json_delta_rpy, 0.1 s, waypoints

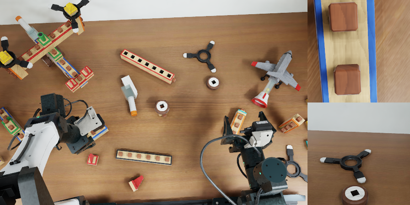R 243 -236 187, 99 6 -10, 6 -100 0, 96. L 242 248 52, 13 -22 -97, -84 -55 1, 57. Camera 30 27 893, 36 -1 -93, -5 -100 -1

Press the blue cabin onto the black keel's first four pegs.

{"right": {"position": {"x": 0.0, "y": 0.0, "z": 0.1}}, "left": {"position": {"x": 1.8, "y": -4.1, "z": -30.0}, "rotation": {"roll": 0.2, "pitch": 0.1, "yaw": 2.1}}}
